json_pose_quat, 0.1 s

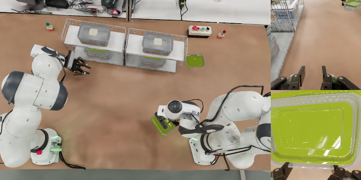R 151 -305 22, -4 -17 -99, 83 54 -12, 78. L 474 281 73, -10 -80 -59, -99 12 0, 39. Camera -2 0 1176, 29 -5 -95, 1 -100 5
{"right": {"position": [0.151, -0.305, 0.022], "rotation": [0.024, 0.473, 0.877, -0.083], "gripper": 0.078}, "left": {"position": [0.474, 0.281, 0.073], "rotation": [0.339, 0.591, -0.667, 0.301], "gripper": 0.039}}

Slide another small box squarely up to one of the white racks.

{"right": {"position": [0.125, -0.289, 0.022], "rotation": [0.032, 0.556, 0.826, -0.085], "gripper": 0.079}}
